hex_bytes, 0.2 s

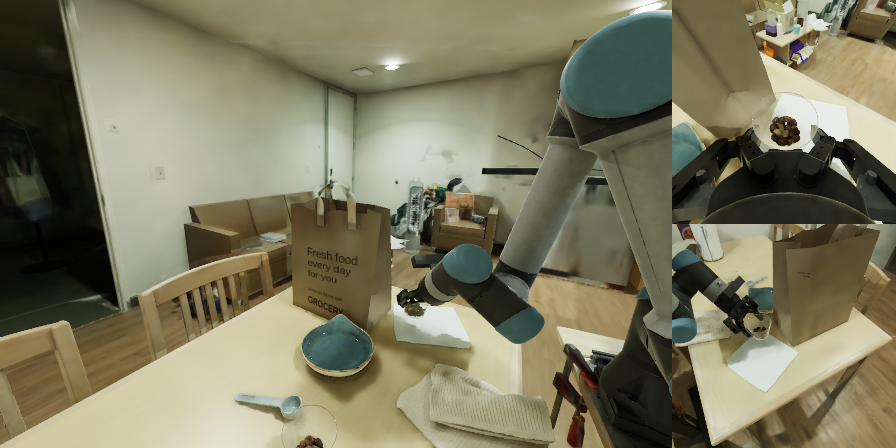R 234 385 665, -7 71 70, 99 -1 11, 79. Camera 485, 0 23 97, 100 -1 0

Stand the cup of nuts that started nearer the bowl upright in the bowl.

8226FA701884801795121
